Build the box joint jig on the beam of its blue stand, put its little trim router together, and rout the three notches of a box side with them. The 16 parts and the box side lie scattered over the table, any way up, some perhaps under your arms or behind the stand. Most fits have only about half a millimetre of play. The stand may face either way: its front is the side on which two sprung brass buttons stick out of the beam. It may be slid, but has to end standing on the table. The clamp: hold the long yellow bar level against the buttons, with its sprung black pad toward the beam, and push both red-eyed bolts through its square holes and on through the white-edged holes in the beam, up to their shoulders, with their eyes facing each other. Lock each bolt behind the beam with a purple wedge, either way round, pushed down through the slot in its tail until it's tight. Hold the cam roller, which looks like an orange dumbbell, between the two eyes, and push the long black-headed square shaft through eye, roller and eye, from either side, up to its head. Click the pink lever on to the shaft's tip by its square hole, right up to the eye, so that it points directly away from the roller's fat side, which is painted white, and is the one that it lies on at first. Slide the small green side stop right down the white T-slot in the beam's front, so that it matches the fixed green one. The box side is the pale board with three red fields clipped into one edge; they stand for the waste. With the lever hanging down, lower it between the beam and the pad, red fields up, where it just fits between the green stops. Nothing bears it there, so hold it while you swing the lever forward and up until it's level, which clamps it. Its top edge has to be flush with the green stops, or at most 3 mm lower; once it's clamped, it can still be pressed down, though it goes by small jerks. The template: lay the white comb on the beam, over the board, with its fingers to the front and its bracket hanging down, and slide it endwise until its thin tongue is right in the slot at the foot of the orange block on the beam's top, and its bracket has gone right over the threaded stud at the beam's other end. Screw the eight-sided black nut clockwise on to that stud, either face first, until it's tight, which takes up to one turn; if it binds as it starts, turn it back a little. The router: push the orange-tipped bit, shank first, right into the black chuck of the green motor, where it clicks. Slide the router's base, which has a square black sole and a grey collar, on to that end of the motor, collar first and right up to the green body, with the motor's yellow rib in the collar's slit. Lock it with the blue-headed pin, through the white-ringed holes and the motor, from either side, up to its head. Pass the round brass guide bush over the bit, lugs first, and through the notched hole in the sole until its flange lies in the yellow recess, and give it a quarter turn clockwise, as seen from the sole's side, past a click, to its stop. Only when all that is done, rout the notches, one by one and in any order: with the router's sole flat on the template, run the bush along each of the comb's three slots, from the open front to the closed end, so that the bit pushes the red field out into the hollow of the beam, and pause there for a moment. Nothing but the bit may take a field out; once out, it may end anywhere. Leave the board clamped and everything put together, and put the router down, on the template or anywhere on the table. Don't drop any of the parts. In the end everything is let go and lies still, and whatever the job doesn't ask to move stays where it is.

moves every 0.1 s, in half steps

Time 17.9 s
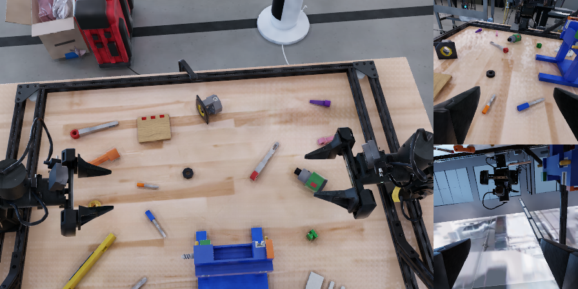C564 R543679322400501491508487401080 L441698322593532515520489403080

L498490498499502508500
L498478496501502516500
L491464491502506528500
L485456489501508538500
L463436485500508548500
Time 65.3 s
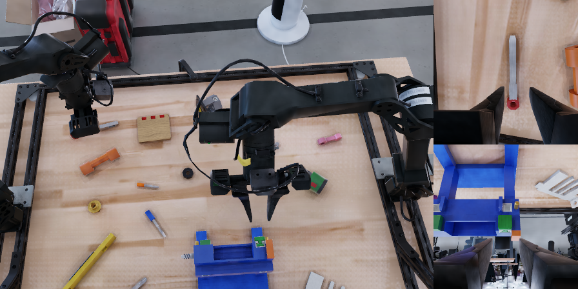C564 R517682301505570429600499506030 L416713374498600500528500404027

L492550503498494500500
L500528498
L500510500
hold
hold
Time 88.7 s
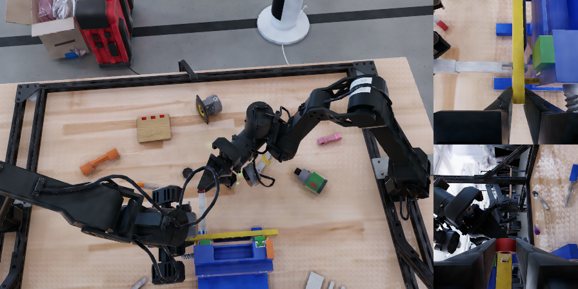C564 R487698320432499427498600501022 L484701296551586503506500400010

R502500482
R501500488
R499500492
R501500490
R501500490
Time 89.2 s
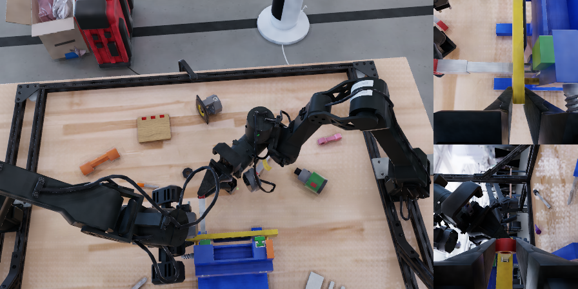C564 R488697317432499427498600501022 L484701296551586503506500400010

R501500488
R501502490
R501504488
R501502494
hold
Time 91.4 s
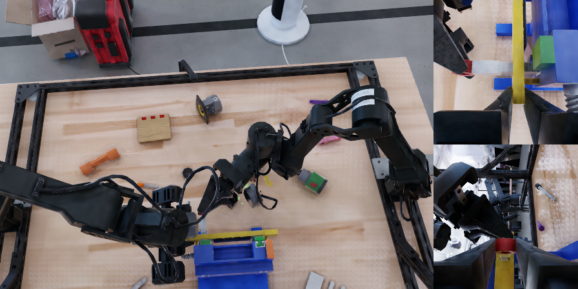C564 R488698309432499427498600500022 L484701296551586503506501400010

R504500478
R503498484
R501500488
R501500488
R501498486
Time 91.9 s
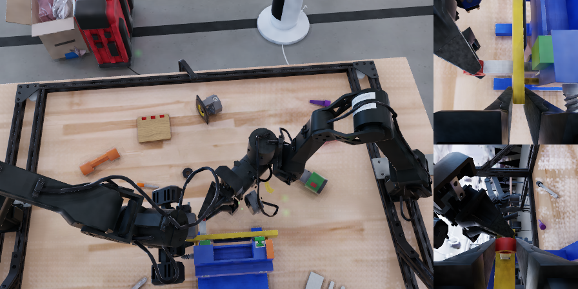C564 R488697305431499427498600501022 L483701296551586503506500400010

R502498482
R502500480
R504500478
R502500482
R501500486
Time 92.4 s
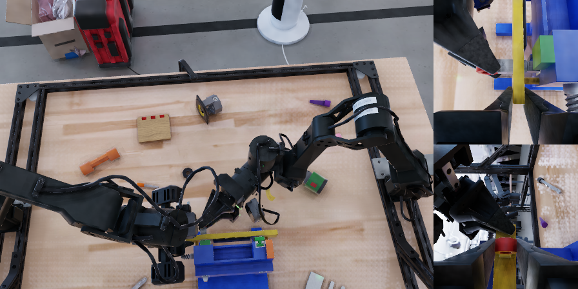C564 R488697300431499427498600501022 L483701296551586503506501400010

R501498486
R501498486
R501498490
hold
hold
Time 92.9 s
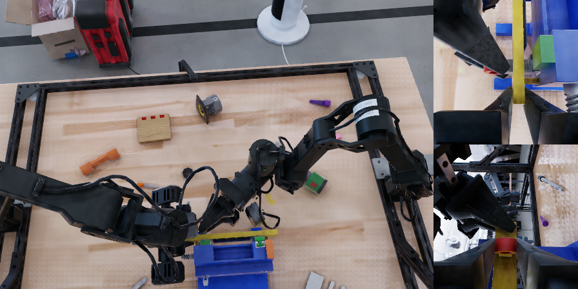C564 R488697298432499427498600501022 L483701296551586503506501400010

hold
hold
R500500500500500500514
R502502500500500500508
hold
hold
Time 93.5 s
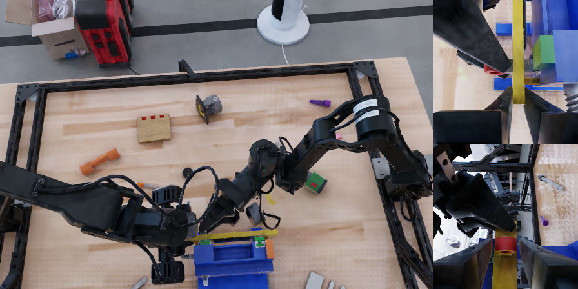C564 R489697298432499427498600501031 L483701296551586503506501400010

hold
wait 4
R499500512500498498500
R500502524500496498500
R500500518
R500496504
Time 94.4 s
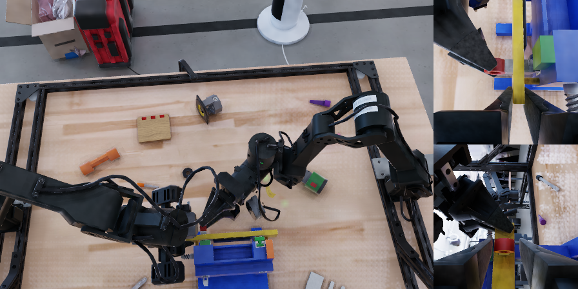C564 R489698301433500425499600501030 L483701296551586503506501400010

hold
hold
R498500500500500500469
R498500500500500500469
R500500500500500500479
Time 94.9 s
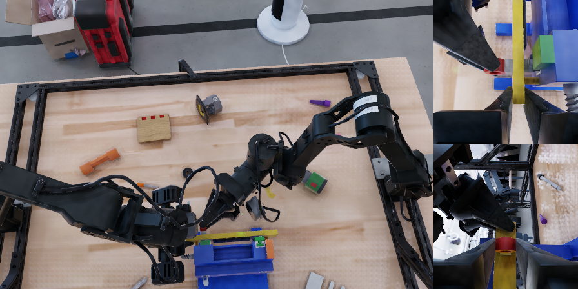C564 R489697301434500425499600501022 L483701296551586503506501400010

R500500500500500500479
R500500500500500500479
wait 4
R500500496500500500508
R499498494
R499500492
R501502490
R501502490
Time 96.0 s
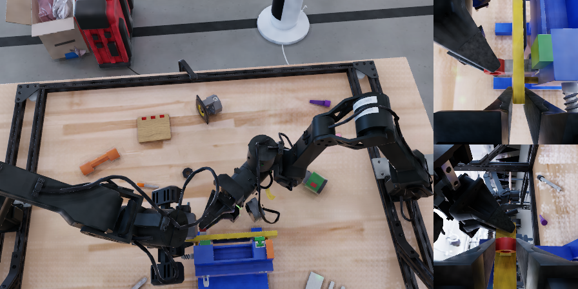C564 R489697300433500426499600501022 L483701296551586503505500400010

R501498488
R503500490
R500500496
hold
hold
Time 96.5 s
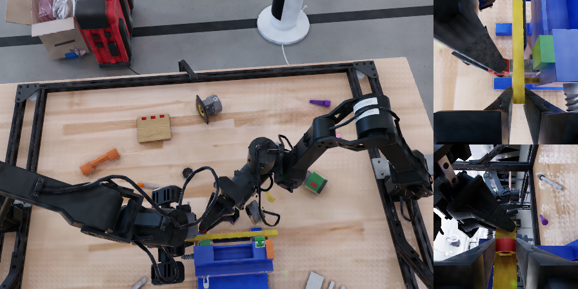C564 R489697299433500426499600501022 L483701296551586503506500400010

R500500498500500500514
R502500498500498500511
R502500500500498500506
hold
hold
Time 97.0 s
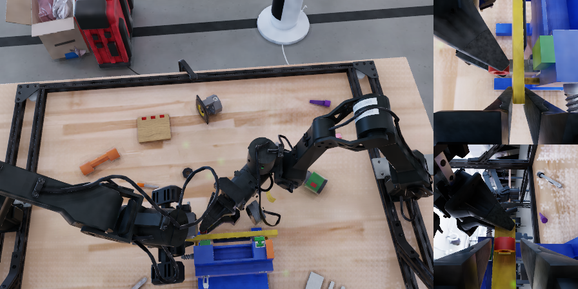C564 R489698299434500425499600501033 L483701296551586503506500400010

hold
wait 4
R509502513
R520502528500502500500
R524504546499508488500
R524502554496512480500
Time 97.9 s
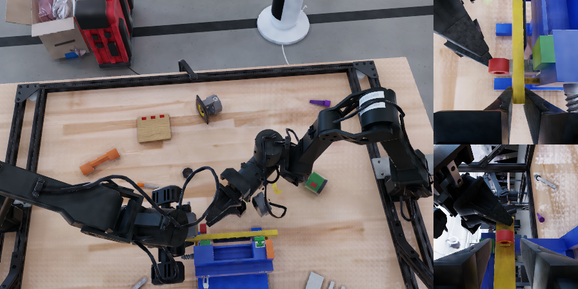C564 R493698305431503428504600500033 L483701296551586503506501400010

R504504549489520459500
R483506539485526445500
R483512533487532437500
R493518532489532437500
R499524530493532439500
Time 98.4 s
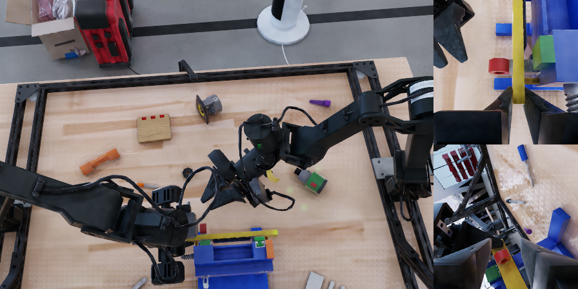C564 R491700314423529443544589486033 L483701296551586503506501400010

R501534532493534437500
R507540531497534438500
R511542531501534436500
R519544532507534436500
R525540532509534437500
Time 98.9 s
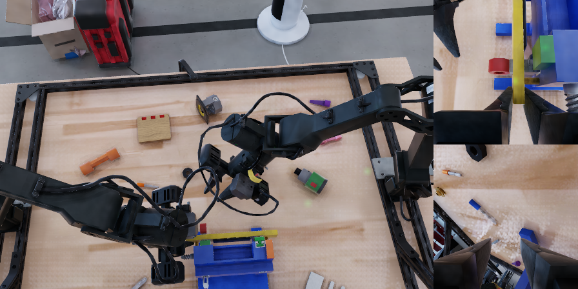C564 R494711323439572467579550465033 L483701296551586503506501400010

R537536533513534437500
R543530534517532437500
R555516537523530440500
R563508537527528438500
R573488540533526441500
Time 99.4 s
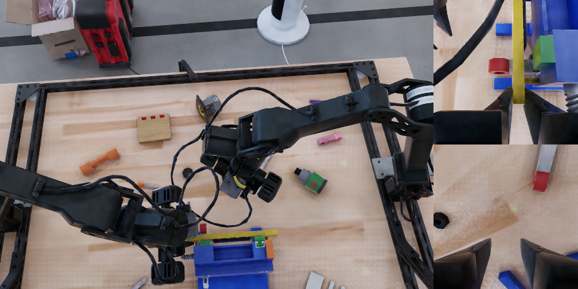C564 R507715331481598495585514449033 L483701296551586503506501400010

R579472543535522441500
R569482536532516453500
R554502531525510464500
R528524520514506481500
R511536509504502494500
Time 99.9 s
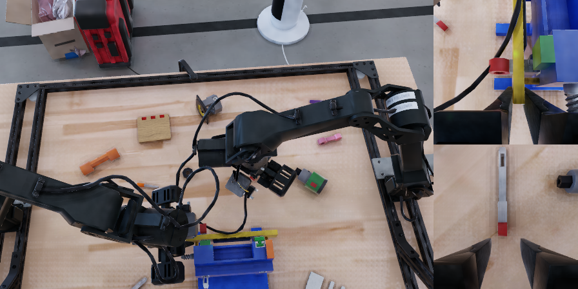C564 R519713338513598517581499442033 L483701296551586503506501400010

R504526502
R502510502
hold
hold
hold
